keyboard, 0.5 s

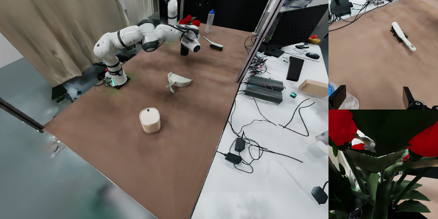R 215 608 1479, -17 0 99, 99 3 17, 32. L 479 522 1972, 33 72 -61, -88 2 -47, 88. Camera 830, -2 79 61, 100 3 0

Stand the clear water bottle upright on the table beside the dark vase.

R> z40 L> d31 f13 w51 k1 q8
